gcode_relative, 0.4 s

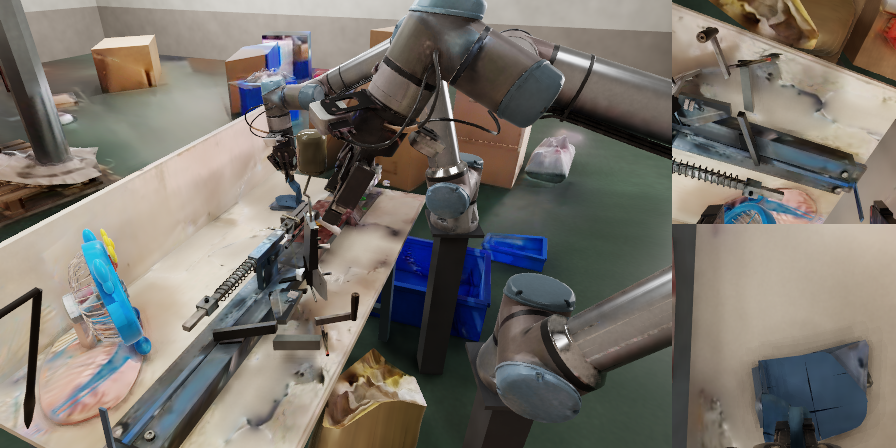R 545 -407 105, -12 5 -99, 94 -30 -13, 9. L 376 361 414, 47 -1 -88, 0 100 -1, 87. Camera 350 918 717, 2 -86 -51, -100 -3 1

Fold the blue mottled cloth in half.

T1 G91 G1 X6.4 Y0.0 Z-4.4 A0.0 B0.0 C0.0 S0.0
T2 G91 G1 X0.0 Y0.0 Z0.0 A0.0 B0.0 C0.0 S87.4
